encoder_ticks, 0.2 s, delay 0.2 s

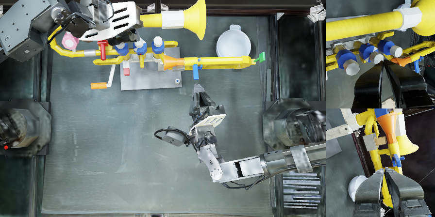R joints 17 3 25 -74 87 45, 102 -106 249, 94 21 -26, 30 -20 93, 0. L joints 32 3 -12 170 -70 119, 214 51 308, 12 -51 -85, 3 -86 52, 0. Camera 1 -5 857, 8 -2 -100, 0 -100 2
2240,2082,2335,1204,3043,2558,0,2414,2082,1911,3985,1251,3402,0

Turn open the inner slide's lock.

2217,2085,2347,1186,3023,2563,0,2414,2082,1911,3985,1251,3402,0
